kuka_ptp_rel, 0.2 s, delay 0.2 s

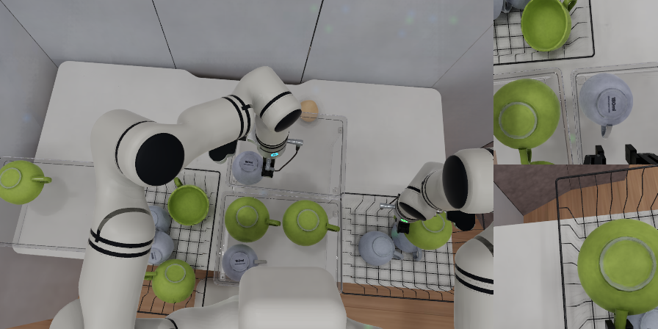R joints 118 77 -55 109 -49 9 149, 276 -297 140, 5 -24 -97, -100 3 -6, 12. L joints -117 -79 7 -64 38 -60 -136, 354 28 227, 1 -5 -100, 100 -8 2, 30. Camera 104 59 1032, 29 3 -96, 9 -100 0

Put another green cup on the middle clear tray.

R: PTP_REL {A1 -0.40, A2 -3.07, A3 4.30, A4 -2.42, A5 -2.07, A6 3.73, A7 -7.31}
R: GRIP(0.0)
L: PTP_REL {A1 0.96, A2 6.15, A3 1.63, A4 -10.09, A5 0.19, A6 7.93, A7 -4.53}
L: GRIP(32.2)
